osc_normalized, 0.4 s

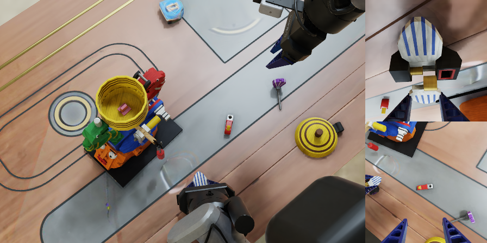R 396 -257 275, 25 43 -87, 53 -81 -24, 41. L 319 -15 46, 43 -25 -87, 51 86 1, 33. Camera 142 183 1201, 26 -21 -94, -63 -78 0

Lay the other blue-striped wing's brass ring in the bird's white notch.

[0.000, 0.000, 0.000, 0.000, 0.000, 0.000, 0.22, 0.004, 0.002, -0.049, 0.000, 0.000, 0.000, 1.00]
